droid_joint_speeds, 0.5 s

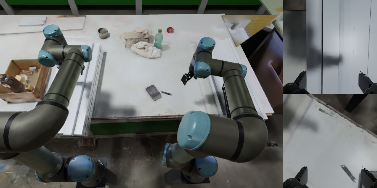R joints 73 -91 107 -107 -90 -46, 490 -312 222, 0 0 -100, -50 87 0, 87. L joints 88 -83 93 -101 -91 1, 543 414 255, -1 0 -100, 4 100 0, 88. Camera -103 35 1059, 52 -3 -86, -4 -100 2

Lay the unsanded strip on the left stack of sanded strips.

[0.00, 0.00, 0.00, 0.00, 0.00, 0.00, 0.00, 0.00, -0.03, -0.03, 0.05, 0.00, 0.00, 0.00]
